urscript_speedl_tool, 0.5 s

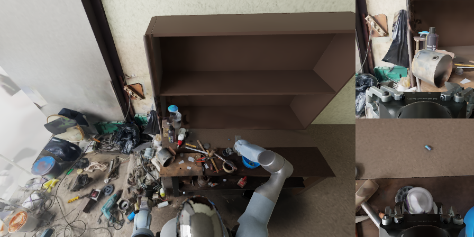R 445 1230 699, 1 93 37, 100 0 -3, 58. L -181 1165 461, 9 25 96, 100 1 -9, 103. Camera 1283, 0 75 66, 100 0 0

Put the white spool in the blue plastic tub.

speedl(in_tool([0.004, 0.162, -0.106, -0.05, -0.01, 0.13]), a=5) # right
rq_move(213) # right
speedl(in_tool([0.000, 0.000, 0.000, 0.00, 0.00, 0.00]), a=5) # left
rq_move(0) # left
